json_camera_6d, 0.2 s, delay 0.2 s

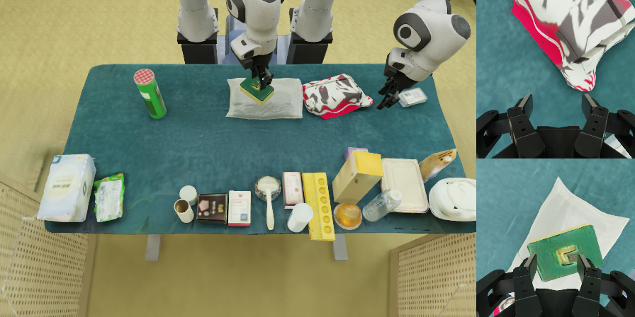R 69 -269 1043, 1 45 89, -46 -79 40, 51. L 505 -210 1075, -21 40 89, 35 -82 45, 62. Camera 957, 0 -45 -89
{"right": {"position": [0.069, -0.269, 1.043], "rotation": [-0.886, 0.417, -0.203, -0.464, -0.790, 0.401], "gripper": 0.051}, "left": {"position": [0.505, -0.210, 1.075], "rotation": [-0.915, -0.402, -0.033, 0.346, -0.824, 0.449], "gripper": 0.062}}

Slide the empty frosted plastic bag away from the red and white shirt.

{"right": {"position": [0.125, -0.274, 1.052], "rotation": [-0.981, 0.171, -0.088, -0.192, -0.878, 0.438], "gripper": 0.070}, "left": {"position": [0.482, -0.173, 1.051], "rotation": [-0.784, -0.608, 0.123, 0.600, -0.692, 0.401], "gripper": 0.085}}
